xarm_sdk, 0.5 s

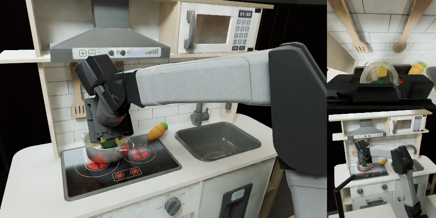R 468 204 57, 80 -6 -60, -5 -100 3, 46. Camera -23 300 355, 82 -41 -39, -43 -90 5
arm.set_servo_cartesian([468.3, 204.2, 56.8, 176.7, -52.8, -0.3])
arm.set_gripper_position(533)

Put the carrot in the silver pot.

arm.set_servo_cartesian([453.3, 175.0, 92.3, 173.8, -61.5, -11.8])
arm.set_gripper_position(542)
